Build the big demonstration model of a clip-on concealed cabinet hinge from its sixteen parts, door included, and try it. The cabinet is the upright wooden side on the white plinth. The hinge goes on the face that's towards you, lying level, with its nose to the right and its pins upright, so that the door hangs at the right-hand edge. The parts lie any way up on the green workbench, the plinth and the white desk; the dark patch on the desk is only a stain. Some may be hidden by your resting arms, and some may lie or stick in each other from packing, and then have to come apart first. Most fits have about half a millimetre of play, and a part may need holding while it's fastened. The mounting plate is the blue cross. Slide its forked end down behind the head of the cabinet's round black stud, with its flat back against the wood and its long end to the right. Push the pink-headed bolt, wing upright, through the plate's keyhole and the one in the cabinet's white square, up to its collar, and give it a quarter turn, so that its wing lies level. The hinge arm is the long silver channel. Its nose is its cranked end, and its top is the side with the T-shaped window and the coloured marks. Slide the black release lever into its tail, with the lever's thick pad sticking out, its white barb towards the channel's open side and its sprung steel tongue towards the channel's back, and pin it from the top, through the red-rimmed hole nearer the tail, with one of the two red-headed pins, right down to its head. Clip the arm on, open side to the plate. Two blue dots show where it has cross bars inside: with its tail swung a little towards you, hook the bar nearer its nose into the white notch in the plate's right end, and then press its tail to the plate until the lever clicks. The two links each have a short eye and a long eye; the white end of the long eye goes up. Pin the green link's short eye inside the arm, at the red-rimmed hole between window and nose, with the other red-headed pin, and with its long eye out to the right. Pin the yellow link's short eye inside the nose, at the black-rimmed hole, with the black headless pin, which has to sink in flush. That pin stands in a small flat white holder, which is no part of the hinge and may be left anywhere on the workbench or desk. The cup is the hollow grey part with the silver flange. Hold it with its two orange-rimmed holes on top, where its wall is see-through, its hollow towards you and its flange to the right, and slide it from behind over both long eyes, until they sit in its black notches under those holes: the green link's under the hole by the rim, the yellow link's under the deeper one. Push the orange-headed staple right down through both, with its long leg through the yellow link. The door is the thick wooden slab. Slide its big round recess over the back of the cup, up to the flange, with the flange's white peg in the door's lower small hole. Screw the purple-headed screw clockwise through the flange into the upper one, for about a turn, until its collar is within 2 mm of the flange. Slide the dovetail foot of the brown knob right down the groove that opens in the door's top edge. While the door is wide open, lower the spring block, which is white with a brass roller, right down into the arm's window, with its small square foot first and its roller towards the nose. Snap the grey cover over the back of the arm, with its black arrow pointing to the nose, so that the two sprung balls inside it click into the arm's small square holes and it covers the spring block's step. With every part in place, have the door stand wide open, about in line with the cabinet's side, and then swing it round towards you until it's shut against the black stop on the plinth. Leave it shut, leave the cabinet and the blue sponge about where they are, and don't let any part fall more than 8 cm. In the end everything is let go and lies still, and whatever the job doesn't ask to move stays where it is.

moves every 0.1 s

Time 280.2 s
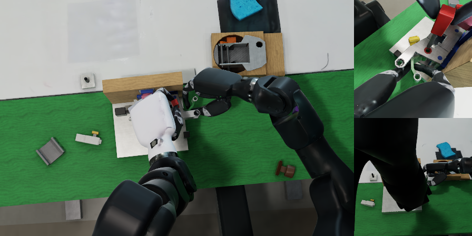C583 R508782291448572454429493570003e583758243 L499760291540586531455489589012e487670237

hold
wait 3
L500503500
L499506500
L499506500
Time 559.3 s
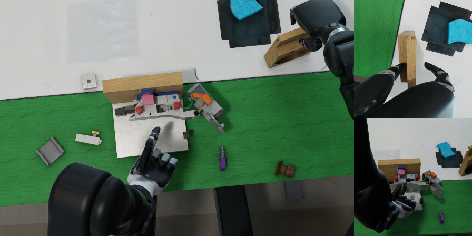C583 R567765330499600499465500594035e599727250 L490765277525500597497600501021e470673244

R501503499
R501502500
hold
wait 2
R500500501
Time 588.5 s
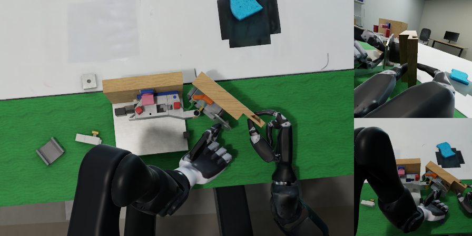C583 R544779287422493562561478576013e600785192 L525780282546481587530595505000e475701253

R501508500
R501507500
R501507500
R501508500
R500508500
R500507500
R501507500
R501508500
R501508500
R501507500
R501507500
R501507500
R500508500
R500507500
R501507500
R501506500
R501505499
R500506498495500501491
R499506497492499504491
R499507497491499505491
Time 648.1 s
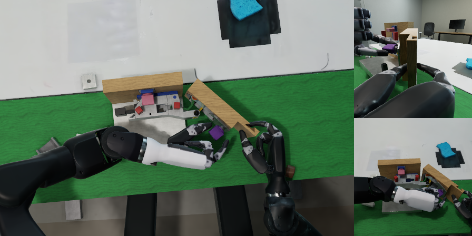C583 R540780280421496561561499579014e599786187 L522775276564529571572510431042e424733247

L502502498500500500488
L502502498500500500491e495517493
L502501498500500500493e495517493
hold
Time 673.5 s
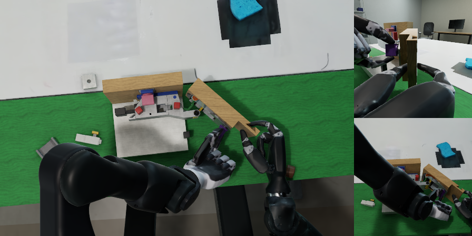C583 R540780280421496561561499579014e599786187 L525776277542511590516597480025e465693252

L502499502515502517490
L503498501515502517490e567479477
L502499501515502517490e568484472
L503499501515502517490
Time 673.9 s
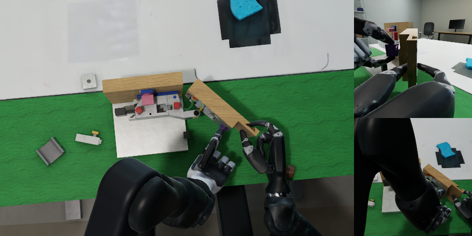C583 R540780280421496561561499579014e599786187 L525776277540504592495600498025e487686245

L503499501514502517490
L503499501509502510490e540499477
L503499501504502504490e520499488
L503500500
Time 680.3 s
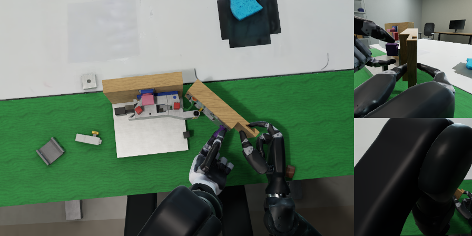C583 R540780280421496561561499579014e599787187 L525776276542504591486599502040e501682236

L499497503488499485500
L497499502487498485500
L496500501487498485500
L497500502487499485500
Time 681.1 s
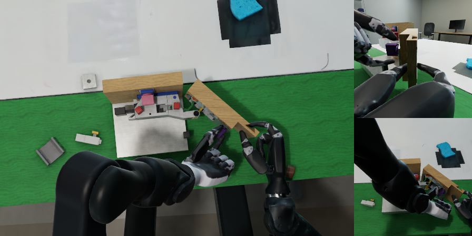C583 R540780280421496561561499579014e599787187 L525775276547518587524592469040e469684249

L497501503487498485500
L497501503487498485500e455523510
L498501503487498485500e453527509
L497502503486498485500
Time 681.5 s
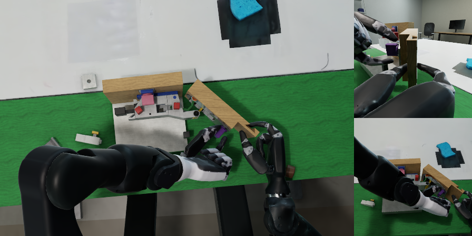C583 R540780280421496561561499579014e599787187 L525775276550524583540579453040e454691252

L497502503487498485500
L498501503488498485500e460535502
L498502503487498485500e459540501
L496503504486498484500
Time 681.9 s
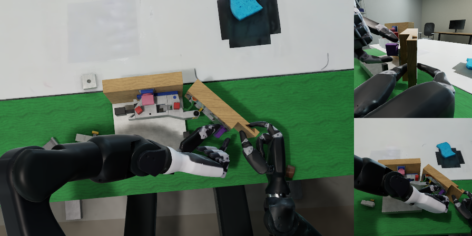C583 R540780280421496561561499579014e599787187 L525774276556527578554560441040e441703253

L496504504487498485500
L497504503487498485500
L498503502487498485500e474545493
L498503503487498486500e474549491
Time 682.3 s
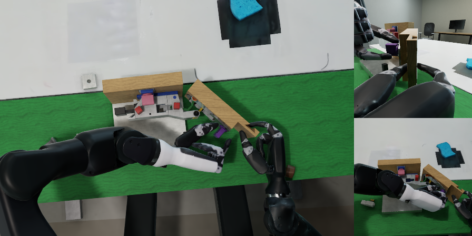C583 R540780280421496561561499579014e599787187 L525774277561529573563538432040e433715252

L497504503486497485500
L496505503485498485500
L498504502491499491500
L498504503497498497500e494517495
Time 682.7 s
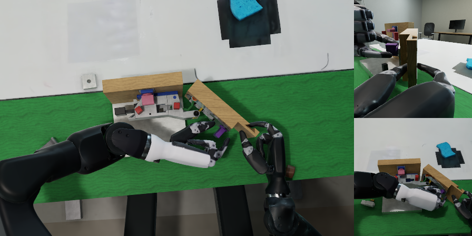C583 R540780280421496561561499579014e599787187 L524775277565530570568519429040e428727249

Le496510497
hold
hold
hold
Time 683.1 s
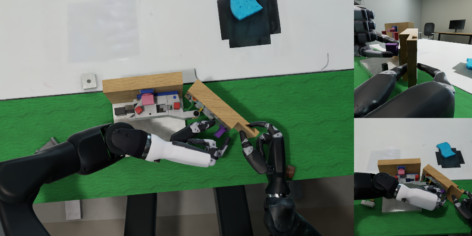C583 R540780280421496561561499579014e599787187 L524775278564530571569518430040e427729249

hold
L501501498498500497483
L503502497496500495483
L503504497494500493484
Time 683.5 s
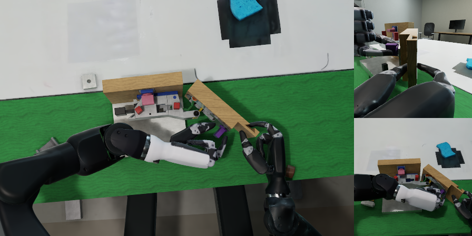C583 R540780280421496561561499579014e599787187 L524775277565530570569514429030e427731248

L503504498493500493492e496531490
L503502499496500496486e495529490
L502502501498498497490
L501501501499499498489
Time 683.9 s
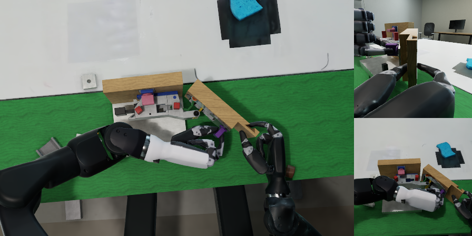C583 R540780280421496561561499579014e599787187 L525776277567529568570506429010e426739245

L501500501499500499494
L501501501500500500495
L501501501500499500495
hold
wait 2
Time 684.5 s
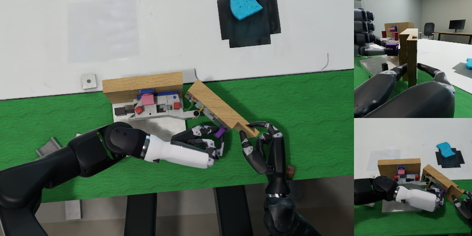C583 R540780280421496561561499579014e599787187 L525776277567529568570506428010e426740245

hold
hold
L501500501
L502500502
L501500502505500506495
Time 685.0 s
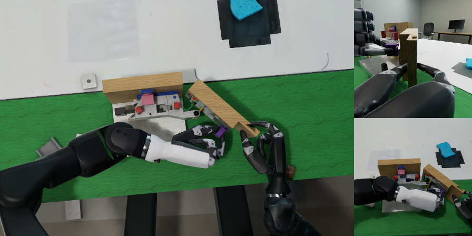C583 R540780280421496561561499579014e599787187 L525776277567529569570507429010e426739245

L501500501510500512495e497495500
L500499501512501515495e497491501
L500497501512500513495
L499499501512500514495
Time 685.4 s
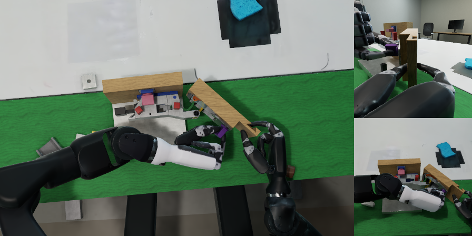C583 R540780280421496561561499579014e599787187 L525776277561530573567530432010e426736246

L499499501513500515495
L500498501513500515495
L499499501513501515495
L500499500513501515495
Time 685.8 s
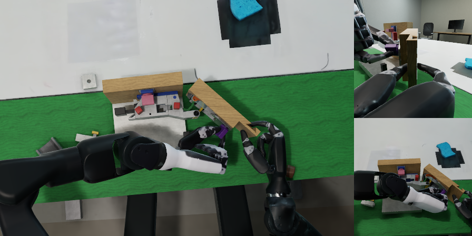C583 R540780280421496561561499579014e599787187 L525776277556528578559553439010e428727249

L500499500513501515495
L500499500513501515495
L500499500513501515495e523464509
L500499500513501516495e528460509
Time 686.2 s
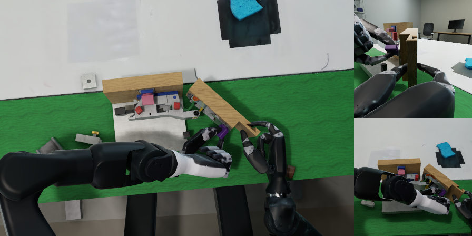C583 R540780280421496561561499579014e599787187 L525777277550524583548572450010e434717252

L500499500514501517495
L501498500514501516495
L501498500513501515495e535467504
L501499500512501515495e545459502
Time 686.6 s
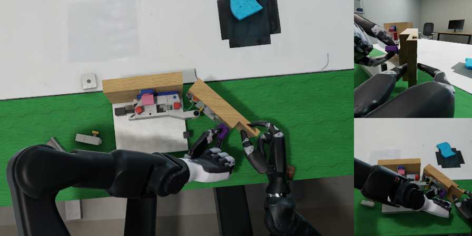C583 R540780280421496561561499579014e599787187 L525777277545519587532587464010e446706254

L501499500513502517495
L501498500514502517495
L502498500514502516495
L502498500514503517495e565466484
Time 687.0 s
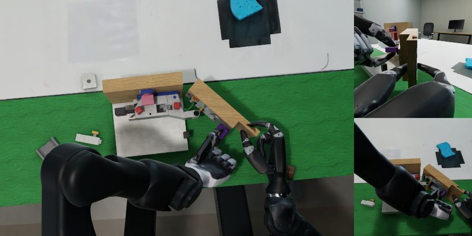C583 R540780280421496561561499579014e599787187 L525777277542513590514597479010e465693252

L502499500514502517495e567471480
L502498500514502517495
L502499499514503517495
L503499499514503516495e562491471
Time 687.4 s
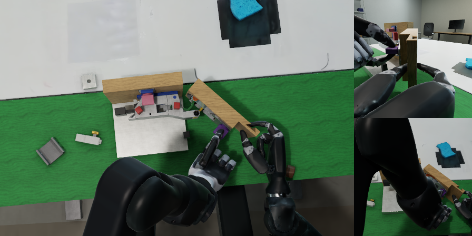C583 R540780280421496561561499579014e599787187 L525777277540506592494600497010e486686245

L500500500500500500495
L500500500500500500495
L498500500
L499500499502500503495
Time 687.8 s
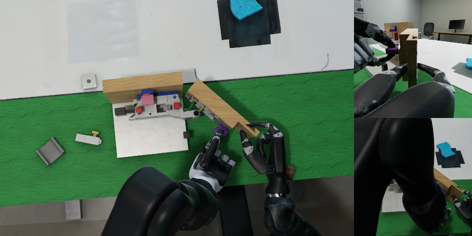C583 R540780280421496561561499579014e599787187 L525777277540505592492600499010e492684242

hold
Le494502504
Le493503504
hold
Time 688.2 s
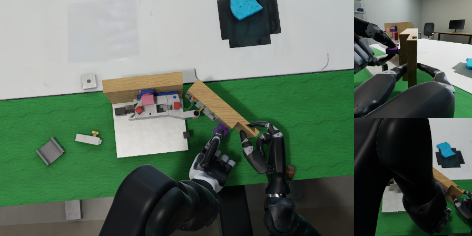C583 R540780280421496561561499579014e599787187 L525777277540504592491600499010e491685243

hold
hold
hold
R501500501500501500523 L499499499
R501500501500501500523 L499498499
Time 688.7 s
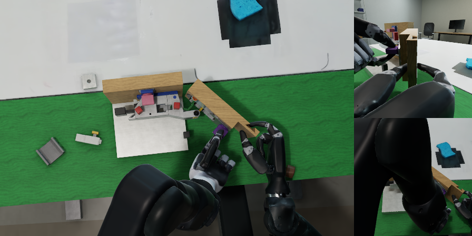C583 R540780280421496561561499579019e599787187 L525777277540504592491600499010e491685243

R500500500500500500513 L499498499e508494494
Le508494494
L500498500
hold
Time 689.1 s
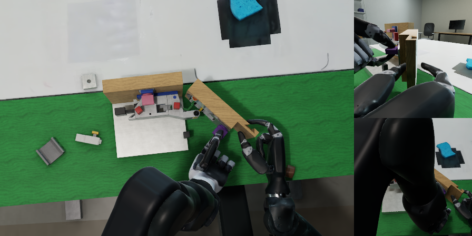C583 R540780280421495561561499579026e599787187 L525776277540505592491600499010e492684242

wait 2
R503500499
R505499497
R504498497
R506499496
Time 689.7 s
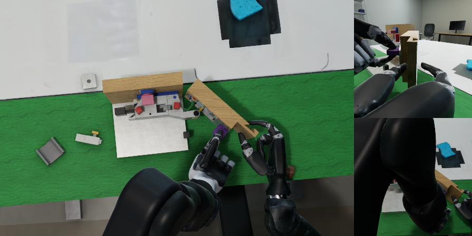C583 R540779279420495560561499580026e600786186 L524776277540505592491600499010e493684242

R507499495
R506500496
R506499496
R506498496
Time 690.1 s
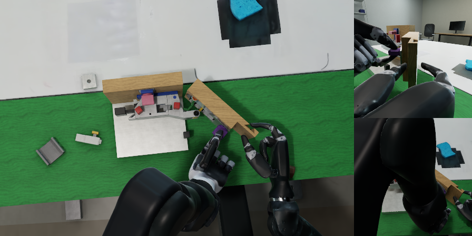C583 R542778278420495560560498580026e602786185 L524776277540505592491600499010e493684242

R506499497
R506501496
R507500496
R506500496
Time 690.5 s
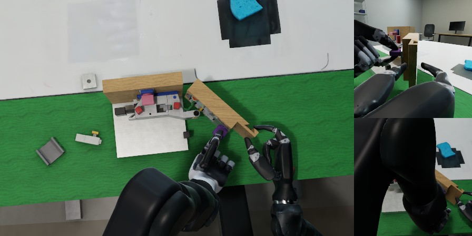C583 R543777276420495560561498580026e603785184 L524776277540505592491600499010e493684242

R506500496
R506499496e509495499
R505500496e509495500
R506499496
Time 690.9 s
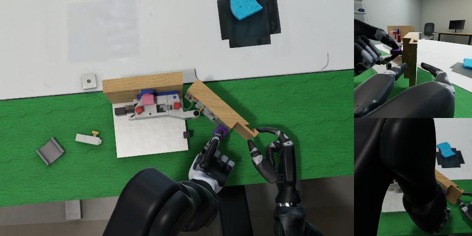C583 R545778275421496561561499580026e606784183 L524776277540505592491600499010e493684242

R507497496
R506498497
R504500498
R503500500
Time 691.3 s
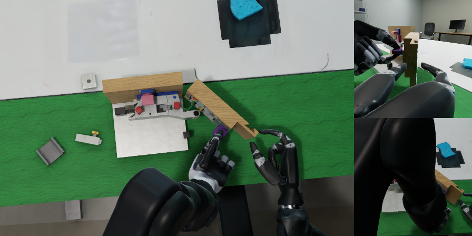C583 R546777274420496560560498580026e607783182 L524776277540505592491600499010e493684242

R502500500
hold
hold
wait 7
R504500497497498494517
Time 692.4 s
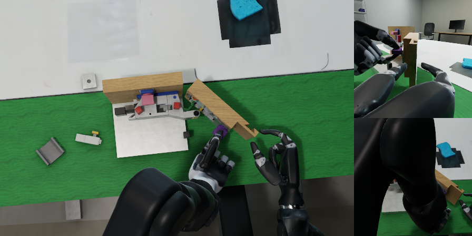C583 R546777274420497560560499580029e609782182 L524776277540505592491600499009e493684242

R509500494493495488517
R516500491492493483510
R522499489493493482500e547458512
R527500486493492481500e550449512
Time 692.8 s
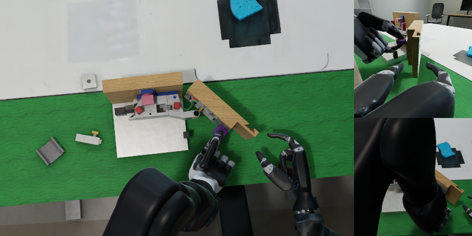C583 R551779269417517553553500585040e620772184 L524776277540505592491600499009e493684242

R532501485493492480500
R537503484494493480500
R537509481492493480500e540437503
R526508487494496486500e528451508
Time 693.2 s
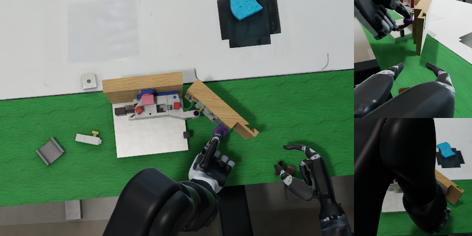C583 R562783262419541541545499589040e634754185 L524776277540505592491600499009e493684242

R528505490496496486500
R527502491497494486500
R521506490496495489500e514462506
R518510491495496489500e510467510
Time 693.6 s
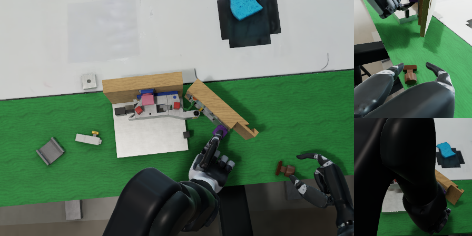C583 R569786256423555533539500592040e640740186 L524776277540505592491600499009e493684242

R516508495496496488500
R515504499497496488500
R509504498498497492500
R505506498498498495500e501488511
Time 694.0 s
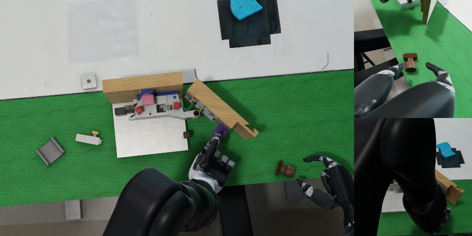C583 R573789255428564527535500594040e642734188 L524776277540505592491600499009e493684242

R502509498498498496500e500490514
R502503504501498496500
R501498509503499497500
R501504503500499497500
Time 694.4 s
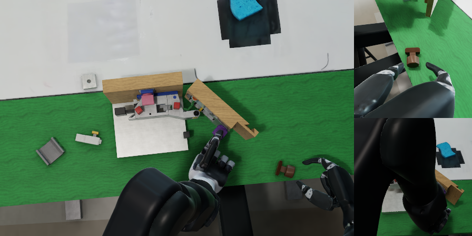C583 R574791254430567525534500594040e642732192 L524776277540505592491600499009e493684242

R501507500499498497500e499495511
R501508499499498496500e499494512
R500499506502499498500
R499493509503499499500
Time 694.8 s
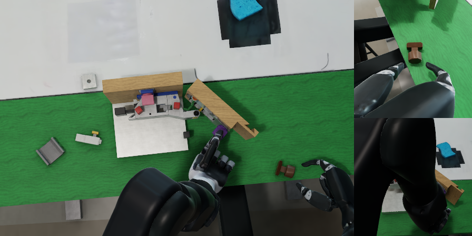C583 R574794253432570522532501595040e642731194 L524776277540505592491600499009e493684242

R500498503
hold
hold
hold
hold
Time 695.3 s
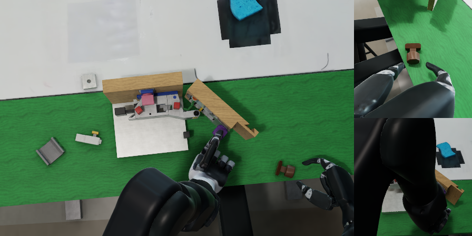C583 R575794254432570523532500595040e642731195 L524776277540505592491600499009e493684242

R494504502500500500512
R489507504500500500512
R488506503500500500507
R489507502
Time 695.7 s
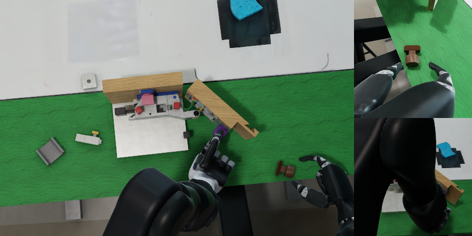C583 R572795255433570523532500595049e641733196 L524776277540505592491600499009e493684242

R492509502e495505513
R493510501e495503514
R494500507
R493496510503500502500
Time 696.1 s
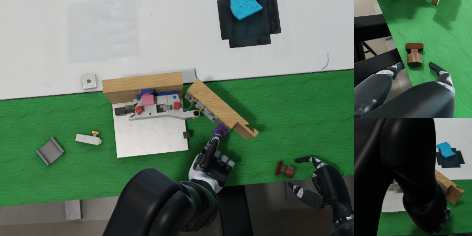C583 R571799255434571522532501595049e639735200 L524776277540505592491600499009e493684242

R494503504
R493506503
R493507502e495505510
R495504501e496502509
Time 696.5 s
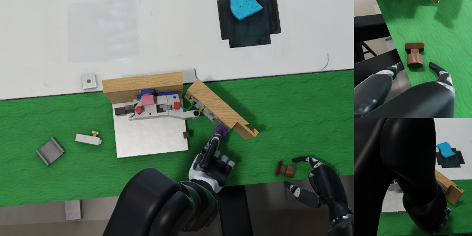C583 R570801255433571522532501595049e638737201 L524776277540505592491600499009e493684242

R496498505
R497498503
R497500501
R498500500
R498500500
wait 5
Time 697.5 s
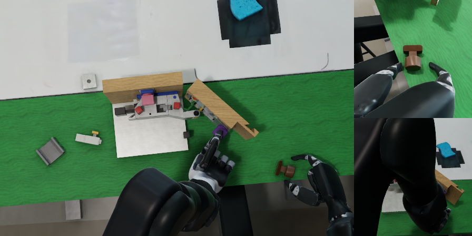C583 R569801256433571523532500595049e638737202 L524776277540505592491600499009e493684242

R499500500500500500460
R499500500500500500460
R500500500500500500469
R500500500500500500478
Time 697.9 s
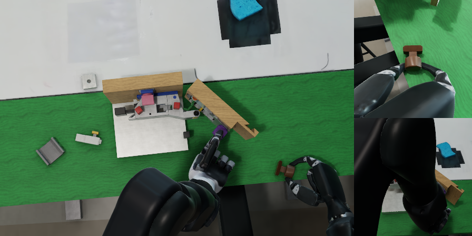C583 R569801256433571523532500595027e638737203 L524776277540505592491600499009e493684242

R500500500500500500478
R500500500500500500478
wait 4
R501491501505497498490
R501482502511495496490
R501482502515493495490
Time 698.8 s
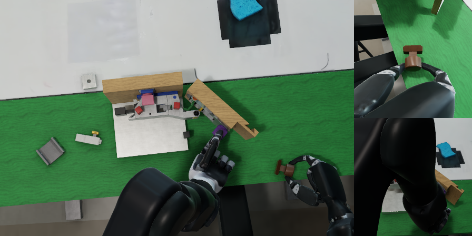C583 R568797257433570526527490596027e638736202 L524776277540505592491600499009e493684242

R504488501517492494490
R504493501517491493490
R506497501516492492490
R506496502516491492490
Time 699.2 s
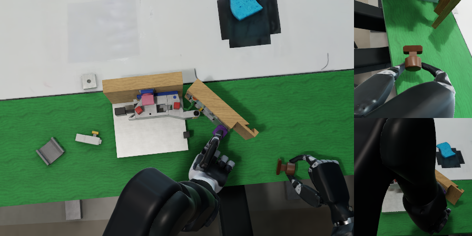C583 R568792258435568534512465593027e639736201 L524776277540505592491600499009e493684242

R505495503515491492490
R506495503515491492490e502503489
R505494504516490492490e502504487
R507501499514491491490
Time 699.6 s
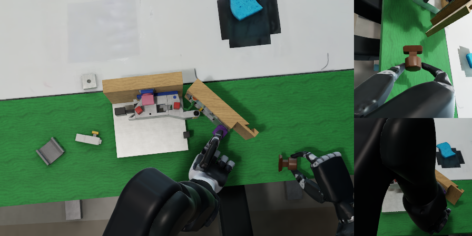C583 R568788260437566541495443582027e639736199 L524776277540505592491600499009e493684242

R507505497512491491490
R505499502514490491490
R504496505515489490490
R504496506515489490490e501502495
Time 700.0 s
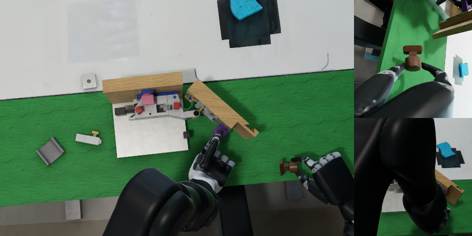C583 R569788260438565544475431567027e639737198 L524776277540505592491600499009e493684242

R504494507515489490490e501502494
R506501502512490489490
R505505499511490488490
R505499505513489489490
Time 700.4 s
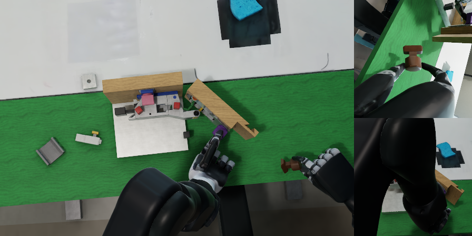C583 R570788261441566547456425549027e639737198 L524776277540505592491600499009e493684242

R504496507513489489490
R504496509514489488490e499499503
R503495508514489488490e499500502
R504500505512490488490
